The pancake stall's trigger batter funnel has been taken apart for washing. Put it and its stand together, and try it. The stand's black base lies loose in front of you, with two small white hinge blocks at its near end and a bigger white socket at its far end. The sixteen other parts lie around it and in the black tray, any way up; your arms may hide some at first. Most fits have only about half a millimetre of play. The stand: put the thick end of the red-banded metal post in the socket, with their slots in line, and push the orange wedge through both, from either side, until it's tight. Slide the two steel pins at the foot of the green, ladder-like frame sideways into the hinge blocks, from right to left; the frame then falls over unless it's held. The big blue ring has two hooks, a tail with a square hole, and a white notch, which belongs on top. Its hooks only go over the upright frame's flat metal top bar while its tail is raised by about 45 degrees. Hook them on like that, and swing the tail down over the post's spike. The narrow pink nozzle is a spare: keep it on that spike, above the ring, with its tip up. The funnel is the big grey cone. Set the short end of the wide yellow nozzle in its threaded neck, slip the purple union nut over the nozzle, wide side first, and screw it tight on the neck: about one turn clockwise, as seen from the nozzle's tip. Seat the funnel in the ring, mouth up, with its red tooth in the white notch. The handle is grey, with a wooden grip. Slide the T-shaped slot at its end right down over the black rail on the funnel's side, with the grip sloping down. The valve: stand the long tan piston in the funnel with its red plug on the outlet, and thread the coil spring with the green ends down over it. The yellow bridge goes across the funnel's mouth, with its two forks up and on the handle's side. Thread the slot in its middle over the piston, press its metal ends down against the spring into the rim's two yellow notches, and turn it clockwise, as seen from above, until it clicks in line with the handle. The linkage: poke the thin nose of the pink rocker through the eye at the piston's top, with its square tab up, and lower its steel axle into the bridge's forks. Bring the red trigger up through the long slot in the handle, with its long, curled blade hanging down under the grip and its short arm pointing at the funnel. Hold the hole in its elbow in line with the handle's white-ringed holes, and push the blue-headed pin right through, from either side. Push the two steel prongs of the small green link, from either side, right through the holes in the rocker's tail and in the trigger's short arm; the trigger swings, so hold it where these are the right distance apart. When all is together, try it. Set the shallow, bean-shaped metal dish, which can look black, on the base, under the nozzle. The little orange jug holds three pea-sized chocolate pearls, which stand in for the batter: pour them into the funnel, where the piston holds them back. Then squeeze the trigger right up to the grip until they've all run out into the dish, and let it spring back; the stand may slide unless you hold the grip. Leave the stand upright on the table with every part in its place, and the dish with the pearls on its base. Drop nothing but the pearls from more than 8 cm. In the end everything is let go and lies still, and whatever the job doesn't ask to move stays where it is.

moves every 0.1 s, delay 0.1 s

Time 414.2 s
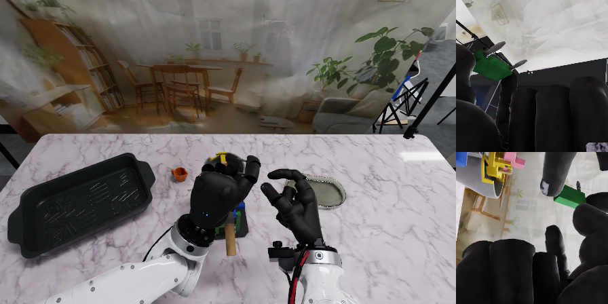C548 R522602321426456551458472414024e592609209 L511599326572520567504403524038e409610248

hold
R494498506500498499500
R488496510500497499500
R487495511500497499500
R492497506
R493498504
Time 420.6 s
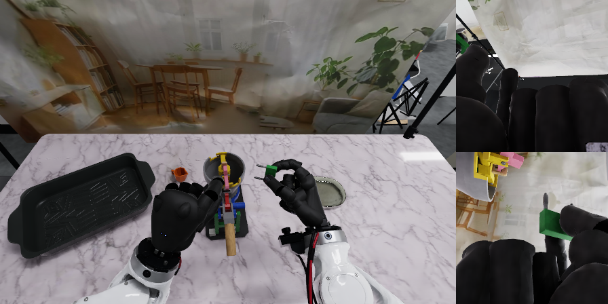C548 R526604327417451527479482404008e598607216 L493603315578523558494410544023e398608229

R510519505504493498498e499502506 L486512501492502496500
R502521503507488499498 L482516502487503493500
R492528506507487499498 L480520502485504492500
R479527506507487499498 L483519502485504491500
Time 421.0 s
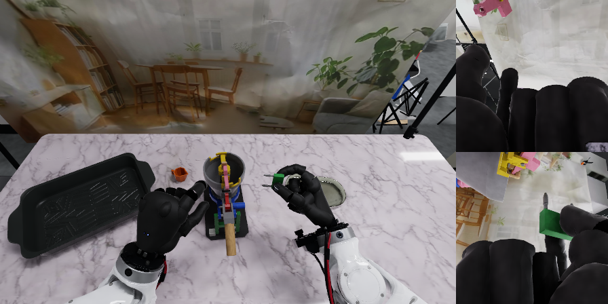C548 R527612328413451510494492401008e597607220 L487609316583524550488420559023e395605225

R484518504504492499498 L490512502492502495500
R483514504503495499498 L493510501493501497500
R473514503504493500498 L492512501491502495500
R468515503504491500498 L492513501490502495500
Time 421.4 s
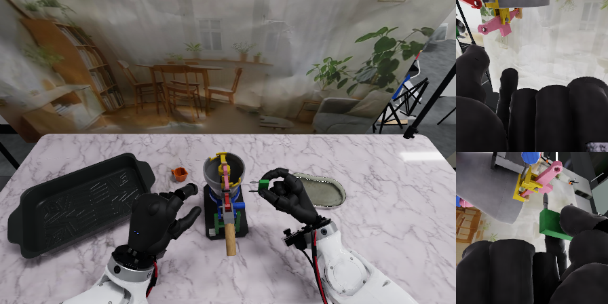C548 R517618329413451496506499400008e591611227 L484614317587524544484430570023e394604223

R484510503502495499498 L492516502488503494500
R496505502e492505501 L492520502485504492500
R501503500e494504496 L493522503485503492500
R502502501 L496521503485503492500
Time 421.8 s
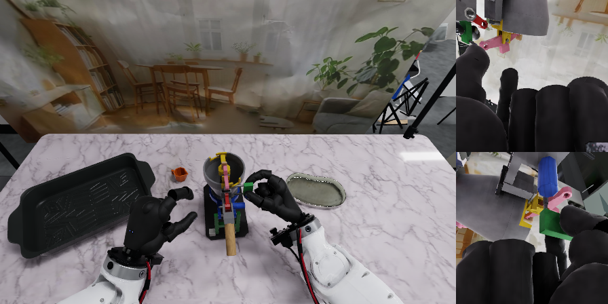C548 R512620329413451490511501401008e587614231 L481621317591522535481447582023e393603222

R502502501 L499520503485504492500
R500502500 L502520502485504492500
R500502500 L504520502485504492500e506506497
L506520503485504491500
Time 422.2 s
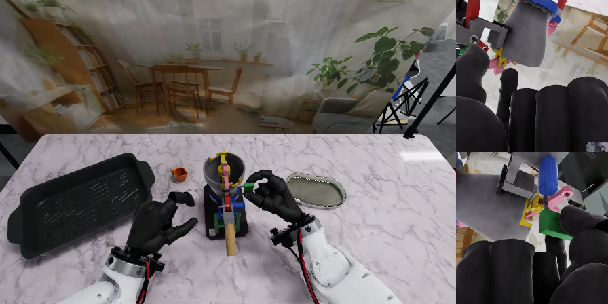C548 R513620329413451491510501401008e586614230 L482629318595517525482469593023e394604222

L508521503484503491500
L510521503484503492500
L512517503486503492500
L512515502489503493500
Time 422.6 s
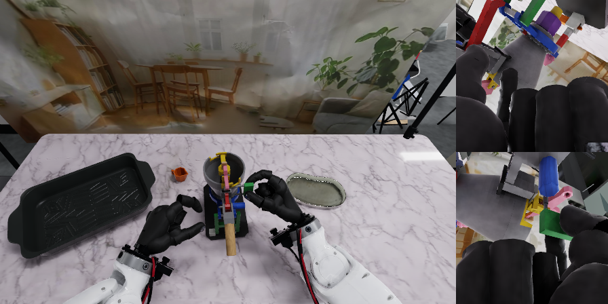C548 R513620329413452491510501401008e586614230 L486637319598509517483493598023e397607222

L511512501491503495500
L506508501495501498500
L505506501496501498500
L505507500495501497500
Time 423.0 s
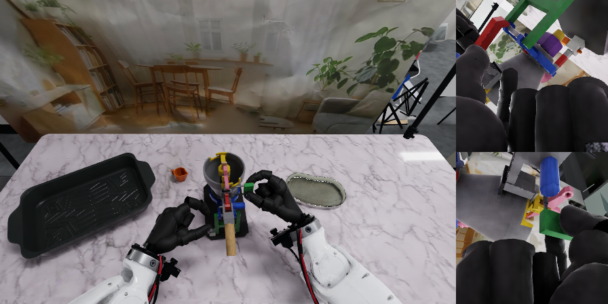C548 R513620329413452491510501401008e586614230 L489640320599505514486503599023e400609223

L505507500495501497500
L505507500495501498500
L505506501495502498500
Re495503497 L505506501496502497500
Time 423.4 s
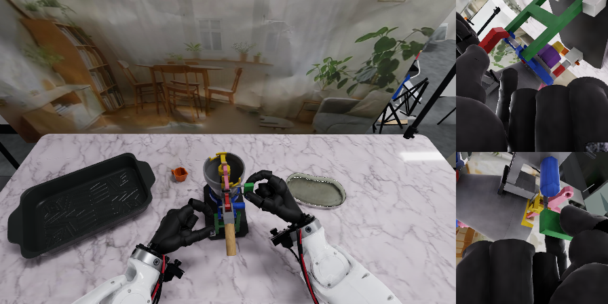C548 R513620329413452491510501401008e586615230 L491643320599502512488511599023e401610224

Re495503497 L504505501497501498500
L503504500
hold
hold
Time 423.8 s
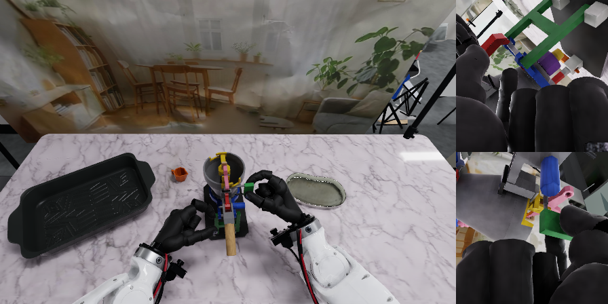C548 R513620329413452491510501400008e585615229 L492643320599501511489513599023e402611224

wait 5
L507502502502500500500
L513504504503501501500
L513503503503501501500
L510501503
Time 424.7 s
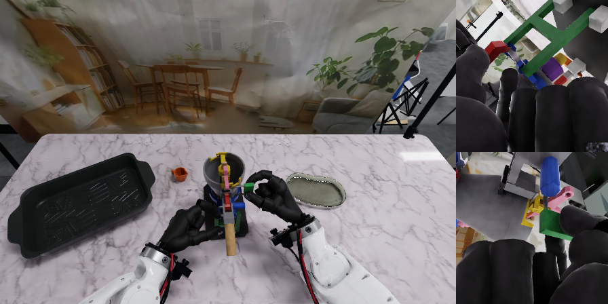C548 R513620329413452491510501401008e585615229 L496645321599502510490510599023e405612226

L509500501
L508499501
L505499501
L504499501
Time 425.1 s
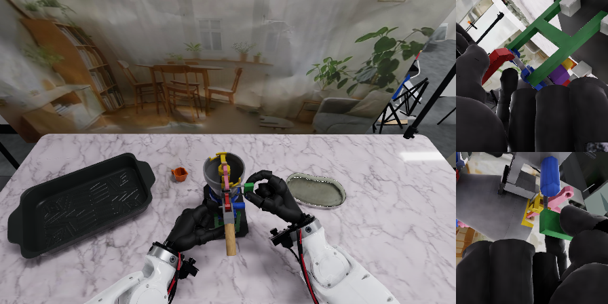C548 R513620329413452491510501401008e585615229 L499645322599501510490510599023e407614227

L505500501
L505498501501500500494
L503496501501500500494
L502496501500500500495
